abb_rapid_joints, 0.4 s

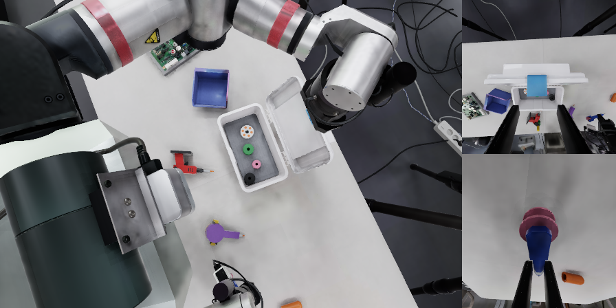R joints -25 -67 79 -119 -11 70 -107, 92 -318 50, 6 -24 -97, 98 22 0, 15. L joints -91 36 -59 -71 74 90 41, 442 77 292, 1 0 -100, -7 -100 0, 58. Camera 182 -23 918, 6 14 -99, 91 -40 0
T_ROB_R: MoveAbsJ [-24.6,-67.4,79.2,-118.9,-11.3,69.9,-107.1], vmax, fine, tool0;
T_ROB_R: g_MoveTo 15.4;
T_ROB_L: MoveAbsJ [-90.7,36.2,-59.1,-71.1,74.3,89.8,41.4], vmax, fine, tool0;
T_ROB_L: g_MoveTo 57.6;

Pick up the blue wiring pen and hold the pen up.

T_ROB_R: MoveAbsJ [-10.4,-62.7,64.9,-125.1,-24.8,52.9,-109.8], vmax, fine, tool0;
T_ROB_R: g_MoveTo 0.0;
T_ROB_L: g_MoveTo 58.3;
